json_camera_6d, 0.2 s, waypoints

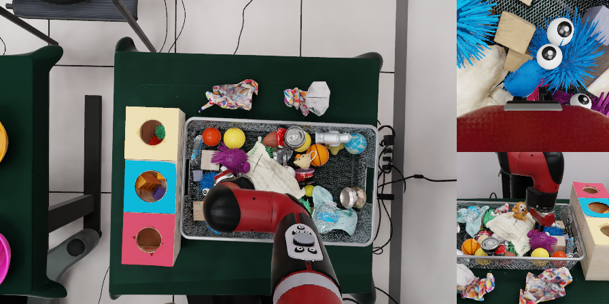R 15 92 1000, 11 -8 99, -47 -88 -2, 13. Camera 1031, 1 1 -100
{"arm": {"position": [0.015, 0.092, 1.000], "rotation": [-0.874, 0.469, 0.131, -0.475, -0.880, -0.016], "gripper": 0.013}}

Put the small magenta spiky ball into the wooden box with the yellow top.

{"arm": {"position": [0.010, 0.095, 0.959], "rotation": [-0.874, 0.469, 0.131, -0.475, -0.880, -0.015], "gripper": 0.000}}
